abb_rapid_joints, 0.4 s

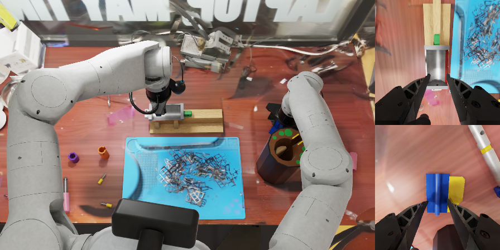R joints -13 -63 -22 -36 158 50 -43, 544 -294 19, 3 2 -100, -40 -92 -3, 49. L joints -10 -70 39 -69 -56 42 -48, 501 110 117, 1 -3 -100, -98 -19 0, 42. Camera 0 -62 1121, 41 7 -91, 17 -98 0
T_ROB_R: MoveAbsJ [-13.2,-62.7,-22.4,-35.8,157.5,50.5,-42.8], vmax, fine, tool0;
T_ROB_R: g_MoveTo 48.5;
T_ROB_L: MoveAbsJ [-9.8,-70.3,38.9,-68.7,-56.1,41.6,-48.1], vmax, fine, tool0;
T_ROB_L: g_MoveTo 41.9;

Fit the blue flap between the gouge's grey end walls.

T_ROB_R: MoveAbsJ [-13.2,-63.0,-22.4,-35.2,157.5,50.7,-42.8], vmax, fine, tool0;
T_ROB_R: g_MoveTo 0.0;
T_ROB_L: g_MoveTo 41.6;
